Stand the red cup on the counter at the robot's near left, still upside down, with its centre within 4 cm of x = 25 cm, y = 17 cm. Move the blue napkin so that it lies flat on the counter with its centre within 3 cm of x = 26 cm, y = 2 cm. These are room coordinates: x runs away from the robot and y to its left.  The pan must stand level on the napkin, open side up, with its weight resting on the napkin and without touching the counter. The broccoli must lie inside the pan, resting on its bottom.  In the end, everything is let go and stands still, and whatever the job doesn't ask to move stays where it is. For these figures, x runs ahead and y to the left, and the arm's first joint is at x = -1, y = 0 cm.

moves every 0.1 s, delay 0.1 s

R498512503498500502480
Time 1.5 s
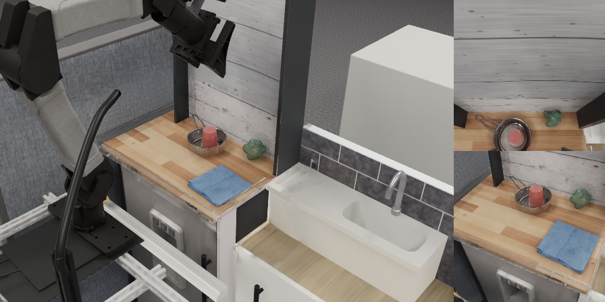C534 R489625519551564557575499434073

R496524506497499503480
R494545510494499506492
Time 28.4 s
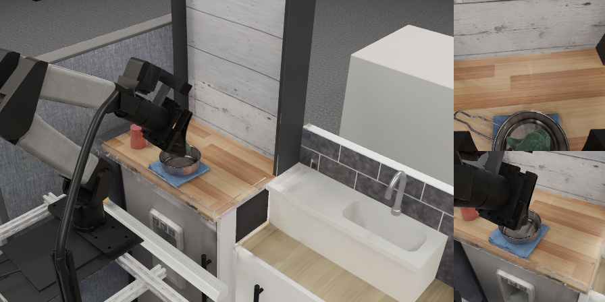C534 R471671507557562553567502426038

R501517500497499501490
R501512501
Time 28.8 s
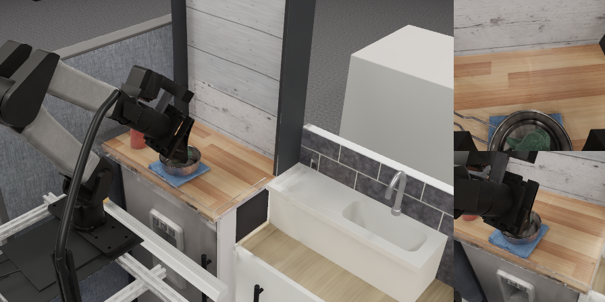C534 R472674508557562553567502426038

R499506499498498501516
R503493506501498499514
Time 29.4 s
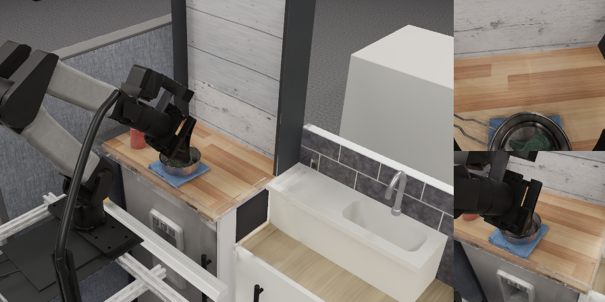C534 R473669509558561554567502426054

R502424506506498496520
R497432501505498497510
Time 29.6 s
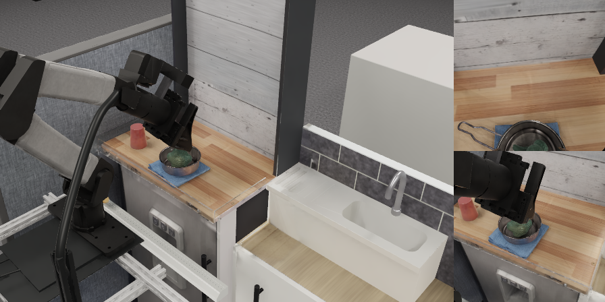C534 R473659508558560555567502426075

R495443499504498497500
R492475494498498501500
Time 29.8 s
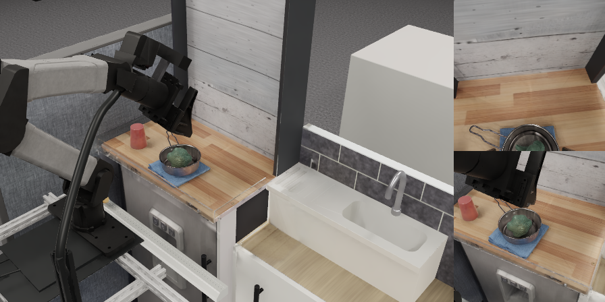C534 R472651507559559556567503426075

R492499492494499504500
R495504495495499503500
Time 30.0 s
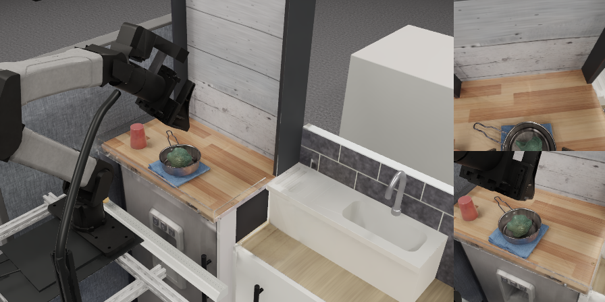C534 R470650505557562554567502426074

R498499500498499501500
R499498502
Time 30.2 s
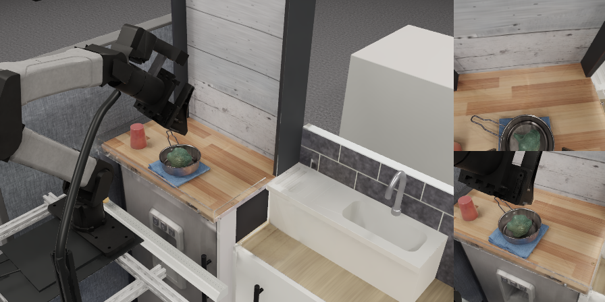C534 R470651505557563553567501426074

R499498502
R499498502
R499498502
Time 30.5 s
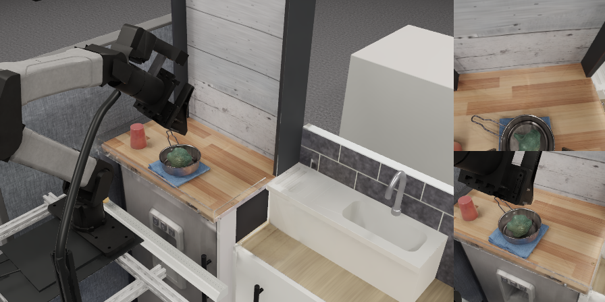C534 R470651505557563553568501426074

R500497501
R501495502
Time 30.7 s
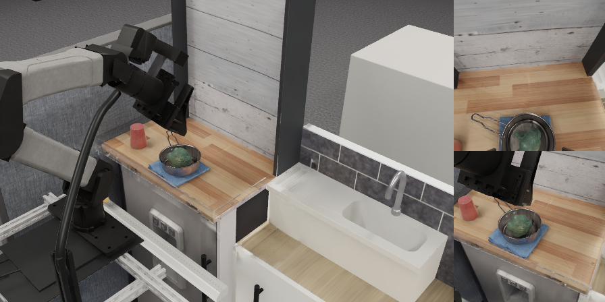C534 R469652505556564553568501427074

R501494502
R501494502
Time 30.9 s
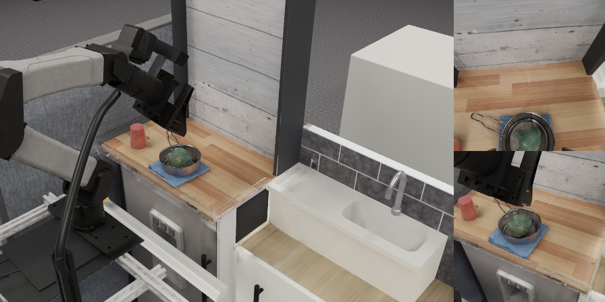C534 R470651505556564553568501427074

R501496501
R501498501
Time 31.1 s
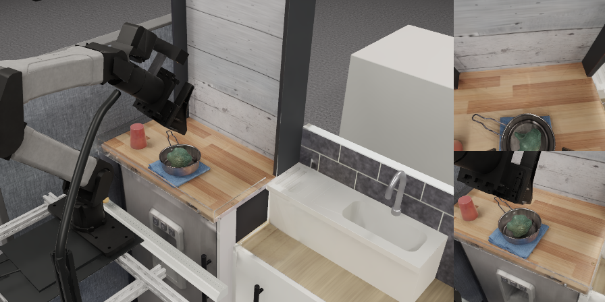C534 R470650505556563553568501427074

hold
hold
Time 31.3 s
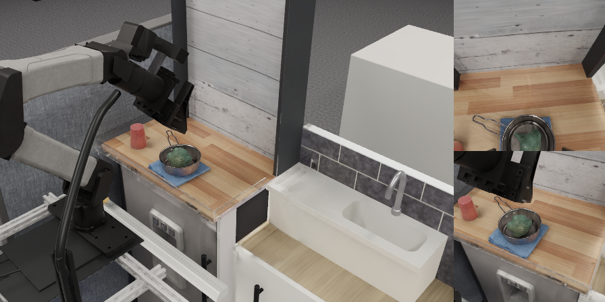C534 R470650505556563553568501427074

hold
hold
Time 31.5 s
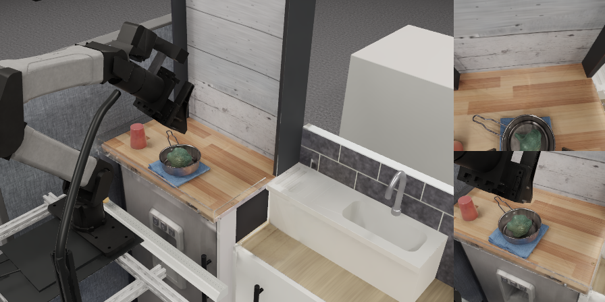C534 R470650505556563553568501427074

hold
hold
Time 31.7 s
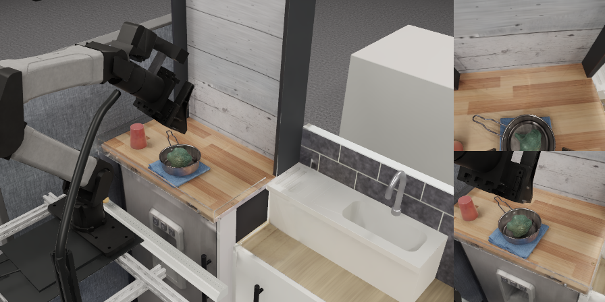C534 R470650505556563553568501427074

hold
hold
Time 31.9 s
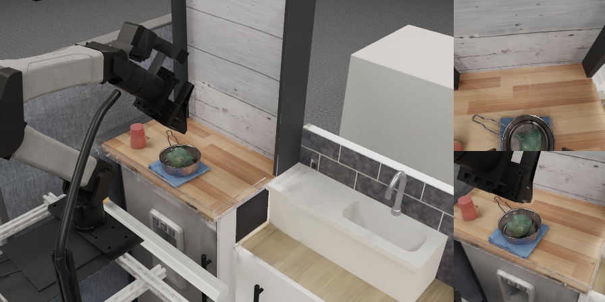C534 R470650505556563553568501427074

hold
hold
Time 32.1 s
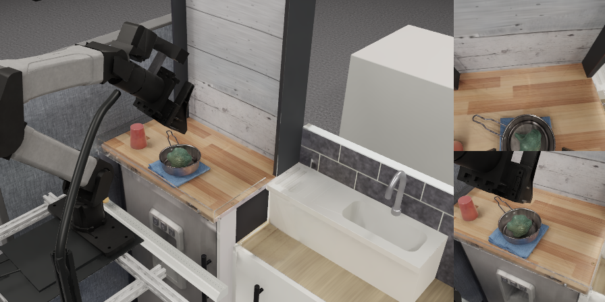C534 R470650505556563553568501427074

hold
hold
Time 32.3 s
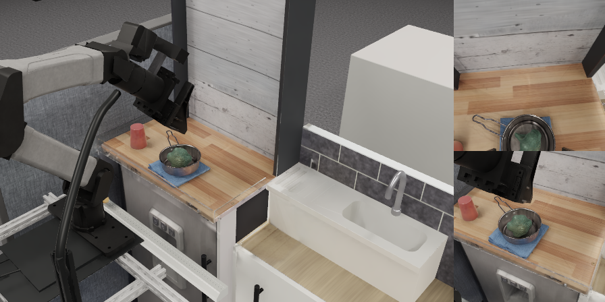C534 R470650505556563553568501427074

done
